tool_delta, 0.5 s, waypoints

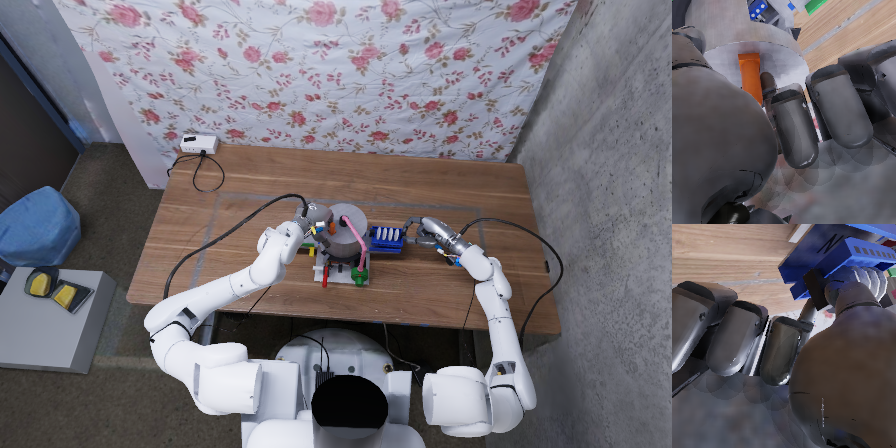R 253 1116 626, -71 71 5, -7 -1 -100, 10, tips -53 -154 226, -53 -171 227, -21 -142 134, -1 -145 130, 17 -145 120. L -5 1041 579, 0 100 0, 6 0 100, 57, tips -84 134 217, -83 205 217, -35 150 115, -15 151 116, 7 157 113. Camera 1264, 2 86 51, 100 -2 0

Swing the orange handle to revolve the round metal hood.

R500500500500500500490i500500500m500500500r500500500 L502504500500500500503t500501500i500499500
